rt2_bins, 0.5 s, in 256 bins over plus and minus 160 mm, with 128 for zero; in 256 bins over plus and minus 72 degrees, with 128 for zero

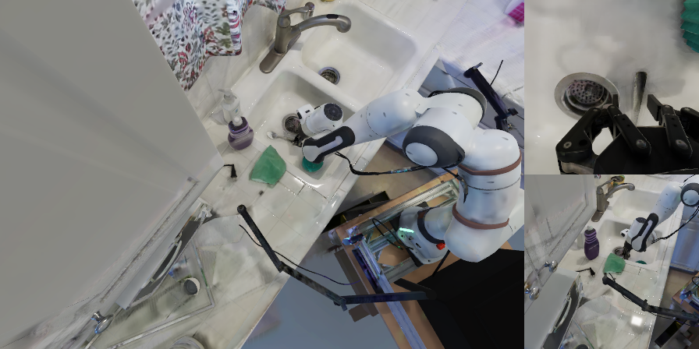R 570 222 -177, 19 19 -96, -72 69 -1, 48. Camera 280 555 977, 17 -10 -98, -46 -89 1

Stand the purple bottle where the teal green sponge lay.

0 128 128 128 128 128 128 115
